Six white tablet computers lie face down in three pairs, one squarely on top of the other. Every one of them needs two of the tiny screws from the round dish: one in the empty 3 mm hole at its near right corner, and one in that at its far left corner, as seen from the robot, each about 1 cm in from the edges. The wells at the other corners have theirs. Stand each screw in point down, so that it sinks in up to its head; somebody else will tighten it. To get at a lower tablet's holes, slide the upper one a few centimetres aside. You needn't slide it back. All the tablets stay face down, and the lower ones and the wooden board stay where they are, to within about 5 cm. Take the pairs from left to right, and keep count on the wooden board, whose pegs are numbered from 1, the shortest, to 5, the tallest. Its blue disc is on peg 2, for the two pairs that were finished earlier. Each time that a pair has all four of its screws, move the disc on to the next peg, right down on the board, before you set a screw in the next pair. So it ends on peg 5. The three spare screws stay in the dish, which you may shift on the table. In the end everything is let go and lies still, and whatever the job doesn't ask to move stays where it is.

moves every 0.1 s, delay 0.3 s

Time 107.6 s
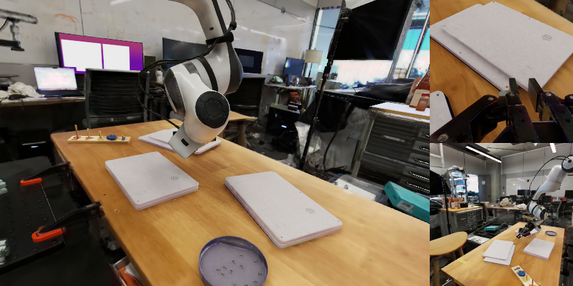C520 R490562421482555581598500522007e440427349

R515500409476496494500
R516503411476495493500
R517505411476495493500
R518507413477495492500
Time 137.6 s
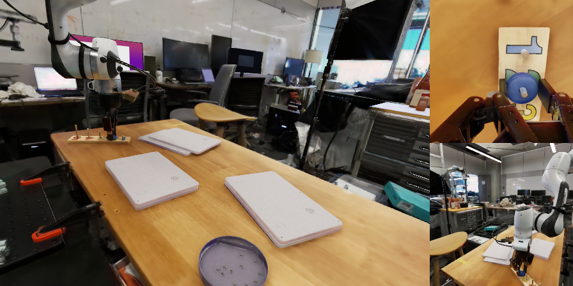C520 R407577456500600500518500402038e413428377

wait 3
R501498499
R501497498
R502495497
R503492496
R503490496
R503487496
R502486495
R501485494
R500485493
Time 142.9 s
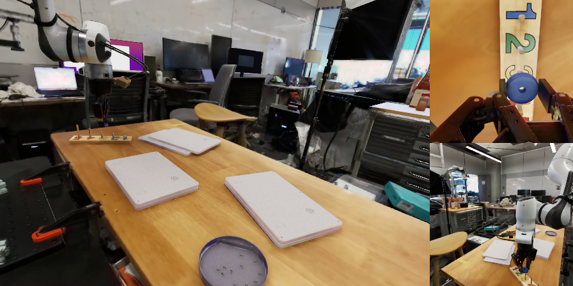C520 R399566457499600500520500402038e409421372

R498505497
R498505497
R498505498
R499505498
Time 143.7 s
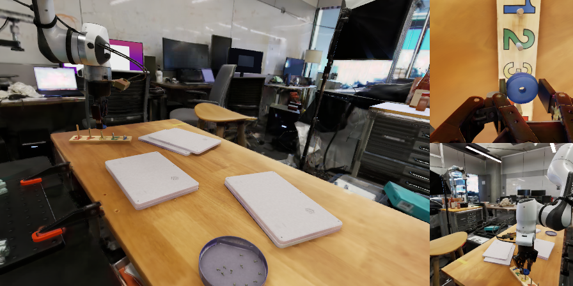C520 R398567456498600499519499402038e409422372

R499505501502501498490
R500504501502501498490
R500504501502501498490
R500504501502501498490
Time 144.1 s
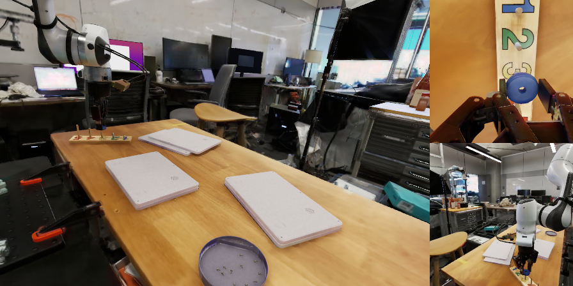C520 R398568456498600498519499402038e409423373

R500504501502501498490
R499504500
R499504499
R500503498
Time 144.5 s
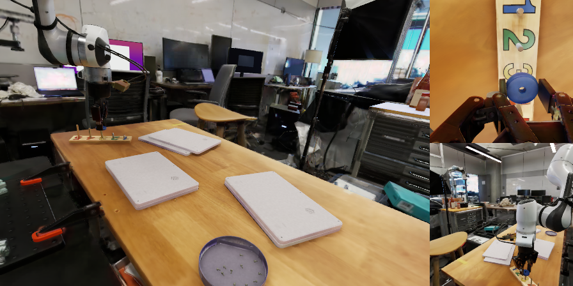C520 R398569456499600499518500402038e409423373

R501502498
R501502499
R501502499
R501503499
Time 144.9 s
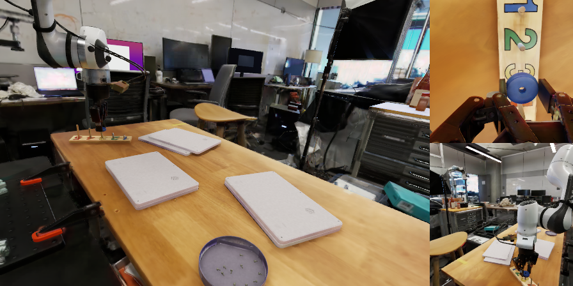C520 R397570456500600500518500402038e409423374

R500503499
R500502499
hold
hold
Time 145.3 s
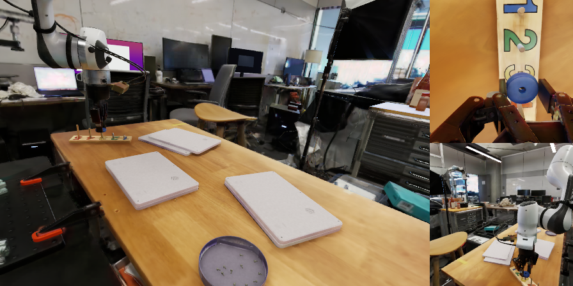C520 R397571456500600500518500402038e409424374

hold
R501502500
R501505500
R500507500
R500509500
R500509500
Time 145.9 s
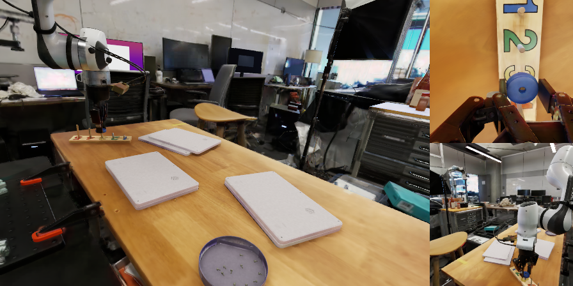C520 R398571456500600500518500402038e409424375

R500509501
R500509501
R500509502
R500508502
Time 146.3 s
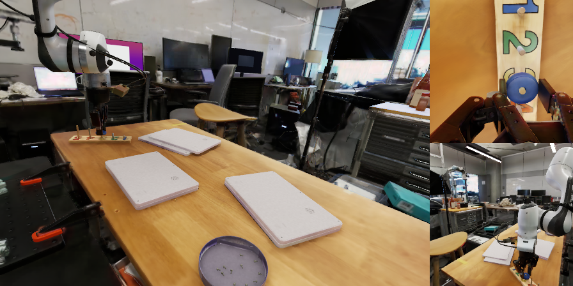C520 R398574456500600500518500402038e409425376

R500507503
R500505503
R501504504
R501503504500500500529
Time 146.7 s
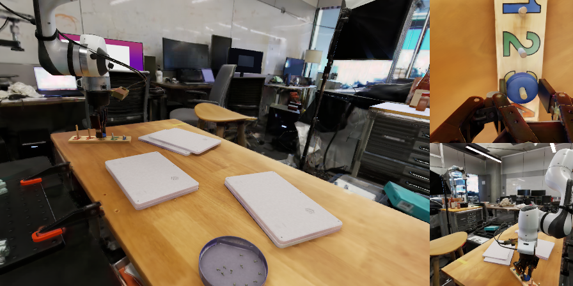C520 R397576455500600500518500402038e410426377

R501502504500500500529
R501501505500500500529
R501501505500500500522
R501500505500500500513
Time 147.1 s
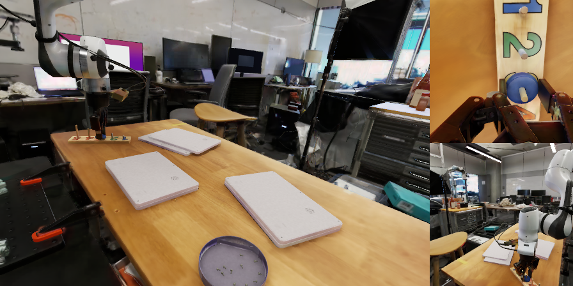C520 R397577455500600500518500402044e410427378

R501500504
R501501503
hold
hold
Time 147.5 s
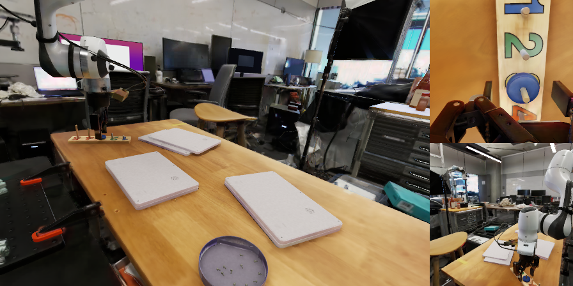C520 R397577456500600501518501402066e410427378

hold
hold
hold
hold
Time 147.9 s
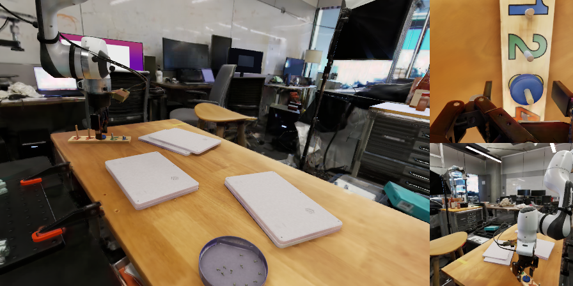C520 R397577456499600501518501402066e410428378

hold
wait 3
R500494499
R500489500
R500484499
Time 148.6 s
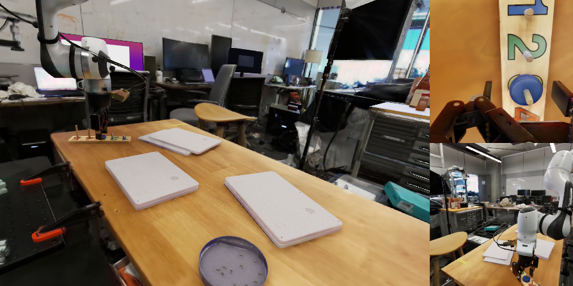C520 R398577456500600500518500402066e410427378

R499480499
R502473493500503500500
R506468488500507501500
R516468473500516501460
R526470458500523501460
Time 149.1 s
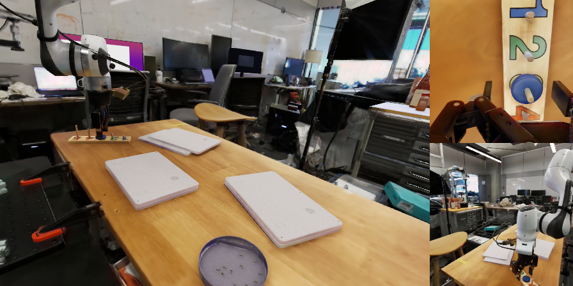C520 R398574457501600500518500402066e409426376

R536475443500532501460
R541478433500538501460
R544482430501541501463
R546485429502543500473
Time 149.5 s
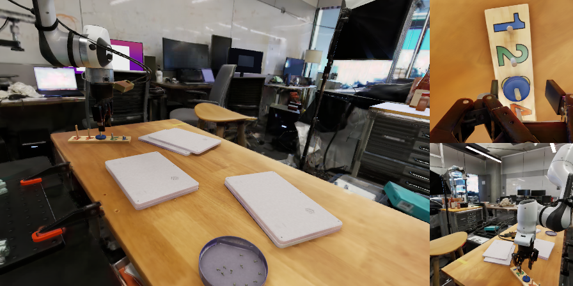C520 R405567451501600499500499400044e408420370

R546489430503543500482
R546491430503544499491
R545492431503544499500
R545493432503544498500
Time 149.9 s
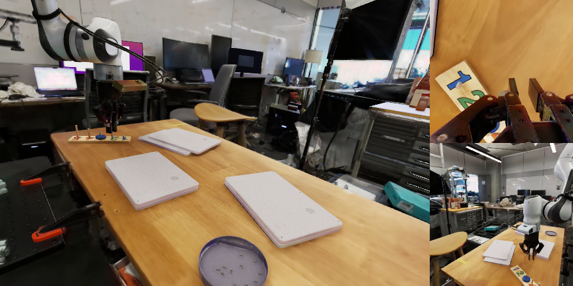C520 R417564436500600497465497406012e407414360

R545494433503544498500
R545495434503544498500
R545497435503544498500
R545498435502544498500
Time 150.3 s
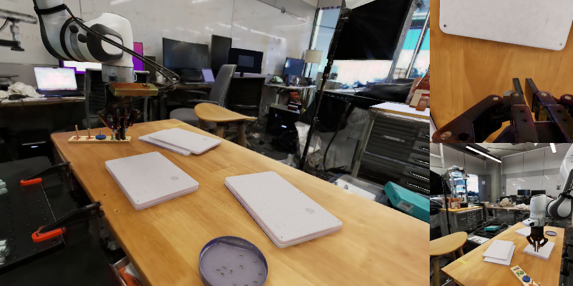C520 R434564415499600497425498434007e405409350

R545499436502544498500
R544499436502544499500
R544500437503544498500
R544501438503544498500
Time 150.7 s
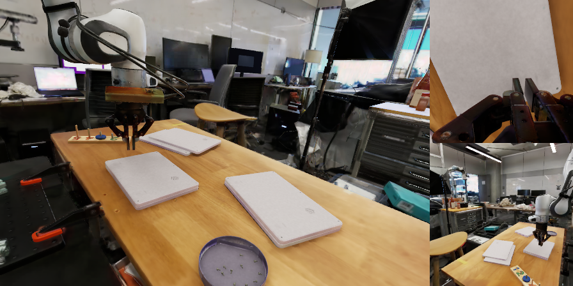C520 R449564396499600497404498471007e406408344

R544502438502544498500
R543503439502544498500
R544505440502544499500
R545507441502544499500
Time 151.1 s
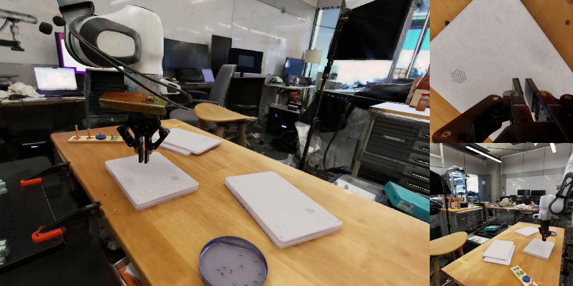C520 R463564378499600498401499514007e409407339

R547510442501544499500
R549511442501544499500
R550513442501544499500
R551514442501543499500
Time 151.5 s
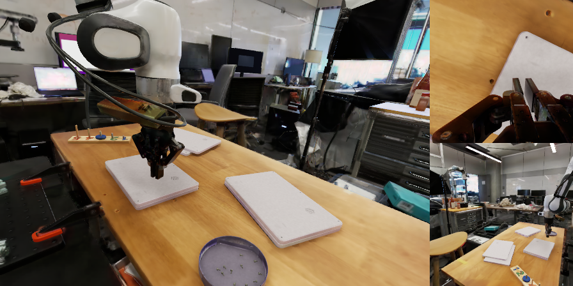C520 R476565360499600499416500555007e413408336

R551515442500543500500
R551516441500544500500
R548517444500542501500
R545518446501541501500
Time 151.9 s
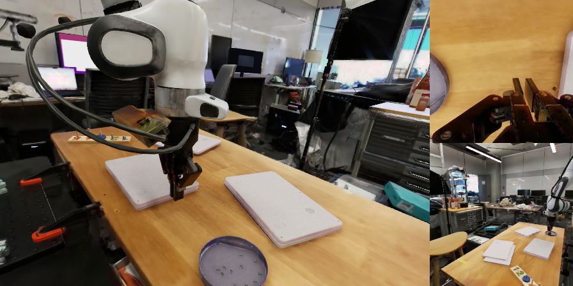C520 R491566342501600499447501585007e421411334

R539518453501536501500
R534518459501532501500
R526517469501525501500
R520517476501520501500
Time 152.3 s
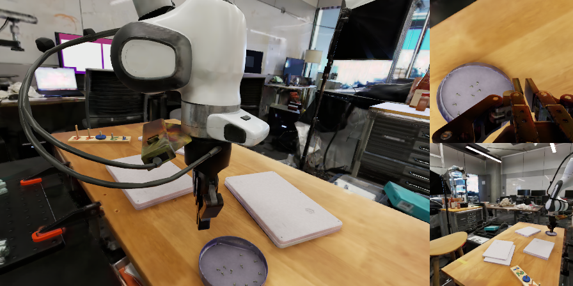C520 R503569328501600499479501598007e430415333

R512513486502513501500
R506510492502509501500
R501507495502506501500
R499505497502504501500
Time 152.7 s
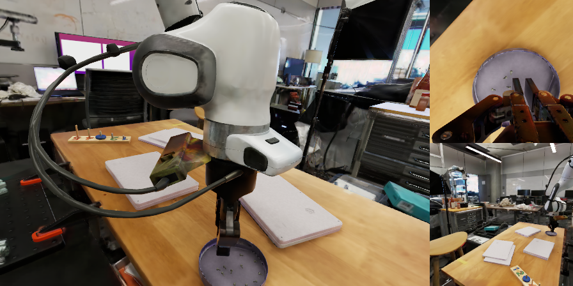C520 R512573318501600498504502600007e437420333

R498504498502503501500
R498504498502503501500
R498504498502503501500
R499503499
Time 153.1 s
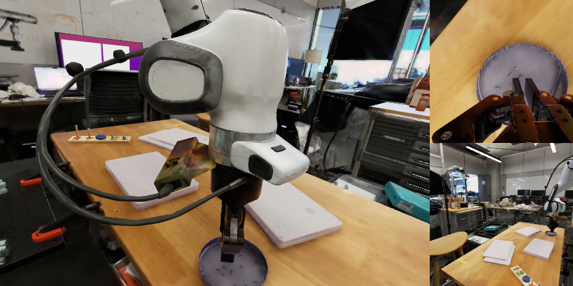C520 R513573317501600498506502600007e439421333

hold
hold
hold
hold
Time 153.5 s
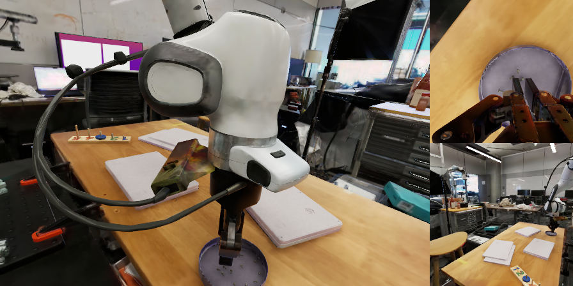C520 R512574316500600500509500600007e439422332

hold
hold
hold
R494499499500500500500
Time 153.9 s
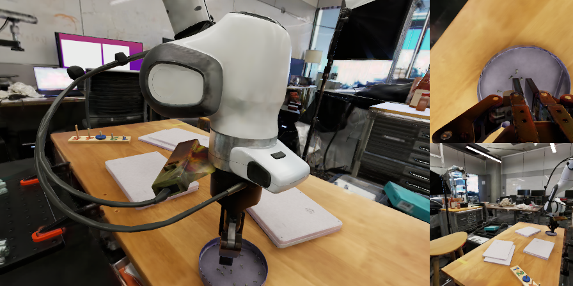C520 R513574317500600500509500600007e439422332

R489499499500502500500
R484500498
R481501498
R484502498
R488501498
R493502499
R495503499
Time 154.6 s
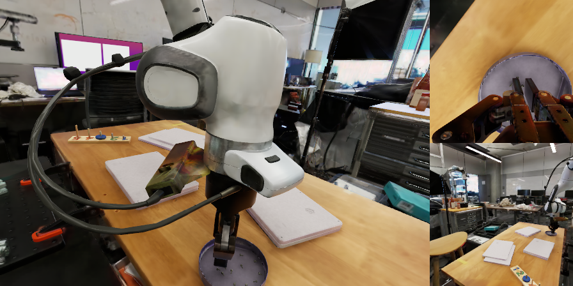C520 R510576317498600501511500599007e439422332

R496504499
R497505498
R497506497
R497506497
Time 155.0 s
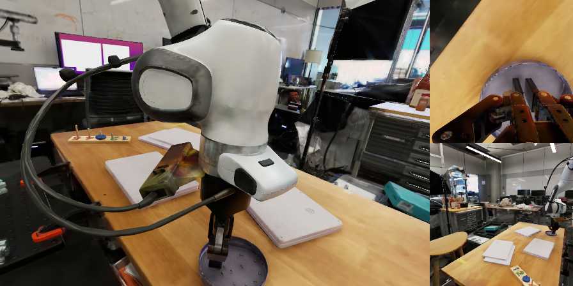C520 R508577317498600501511499599007e440422332

R498505497
R498504498
R499504498
R499503498
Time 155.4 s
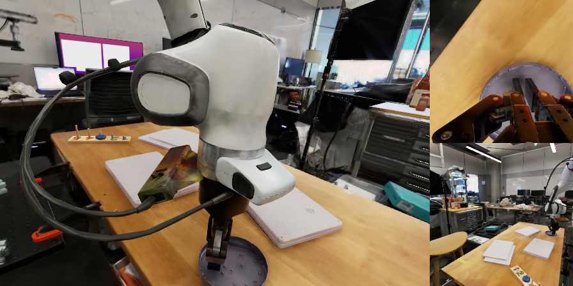C520 R508578317498600501511499599007e440423332

R499503498
R499503497
R500502497
R500502497
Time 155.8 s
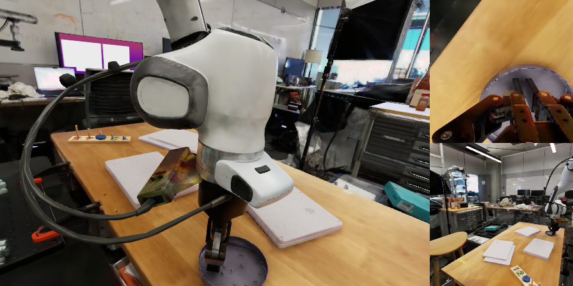C520 R508579317498600501511499599007e441423332

R500502498
R500502498
R499502498
R498501499
R498500499
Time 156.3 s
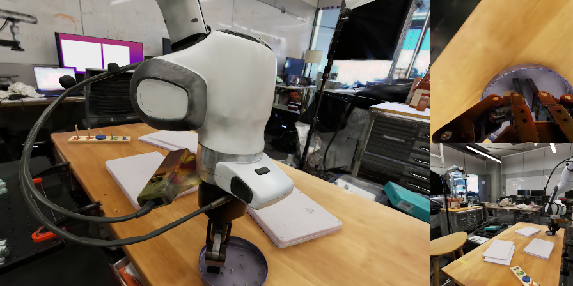C520 R508579317499600501511499599007e441423332

R498500499
R498500499
R498500499
R498500499
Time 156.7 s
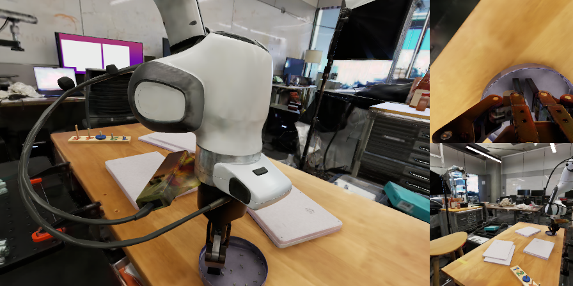C520 R508580317500600500511500599007e441423332

R498500499
R498495499
R498491499
R500485499
R502480499
R509480500
R515482501
R512486502
R508490502
R503493501499499503500
R500495500499499503500
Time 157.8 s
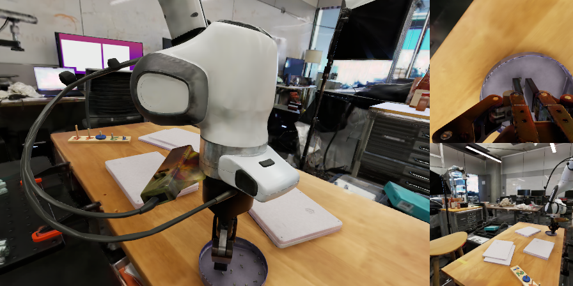C520 R512576317502600501511499599007e440422332

R500495501
R500496501
R499497501
R499498501
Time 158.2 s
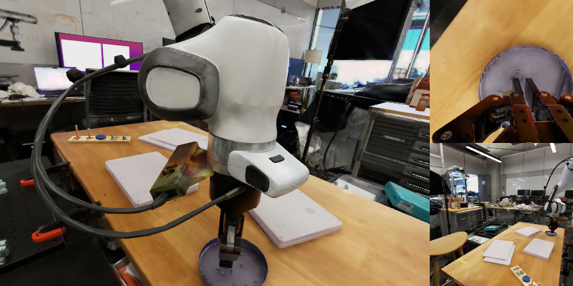C520 R513575316500600500510500600007e440422332

hold
hold
hold
hold
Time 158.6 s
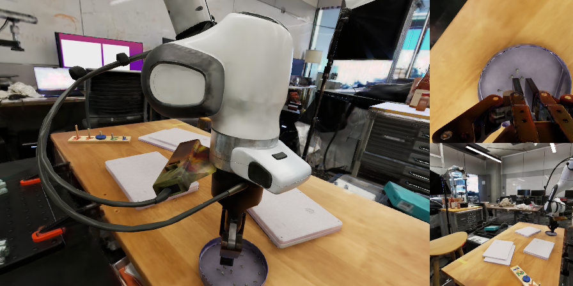C520 R513574317499600500510500599007e439422332

R493500499
R488500499500499500500
R483501499
R481501499
R486503499
R492504499
R496506499499499497500
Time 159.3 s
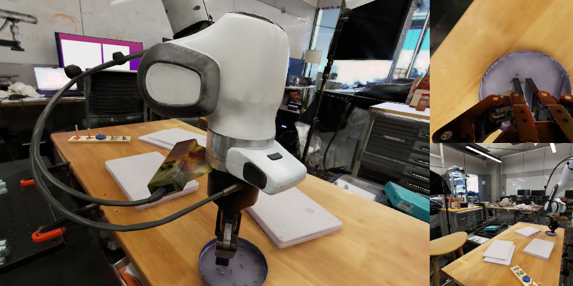C520 R510575317498600500511500599007e439421332

R499507499499498497500
R500508500499498497500
R501509500
R501510500
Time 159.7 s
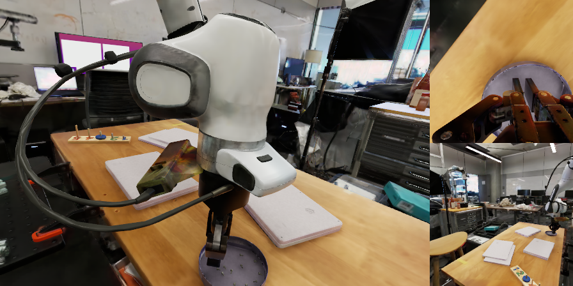C520 R507575316498600500511500599007e438421332

R501511499
R502511499
R502512499
R502511499
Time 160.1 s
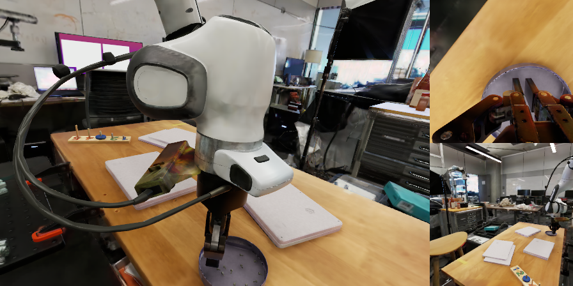C520 R507576317498600500511500599007e438421332

R503511498
R503510498
R503509498
R503509498
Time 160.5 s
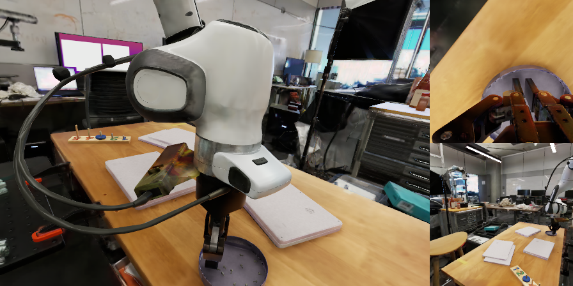C520 R507577317498600499510501599007e439422332

R503509498
R502509499
R501507499
R501503499
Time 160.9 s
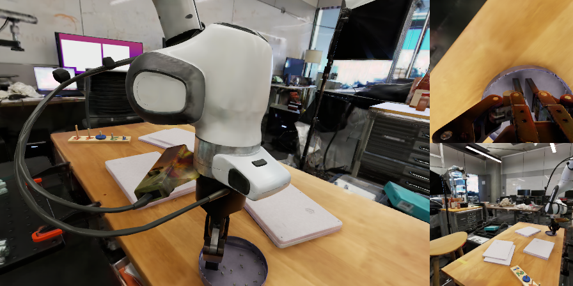C520 R507578317499600499510501599007e440422332

hold
hold
hold
hold
